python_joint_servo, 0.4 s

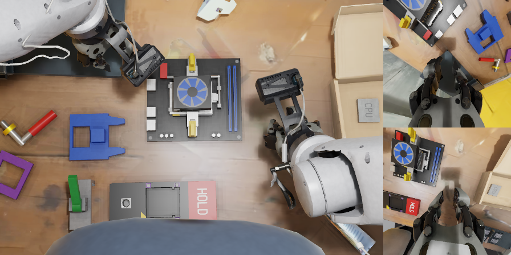R joints 35 -61 -67 -127 53 34 -17, 363 -157 126, 47 17 -86, 34 -94 0, 24. L joints -16 -70 45 -67 72 -53 20, 461 156 125, -13 -16 -98, -77 64 0, 23. Camera 197 -6 1036, 16 1 -99, 6 -100 0
right.servo_j([0.603, -1.056, -1.173, -2.209, 0.927, 0.587, -0.305])
right.gripper.move(0.024)
left.servo_j([-0.277, -1.227, 0.780, -1.165, 1.250, -0.933, 0.341])
left.gripper.move(0.023)

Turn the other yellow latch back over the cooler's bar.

left.servo_j([-0.314, -1.265, 0.872, -1.151, 1.342, -0.862, 0.498])
left.gripper.move(0.024)
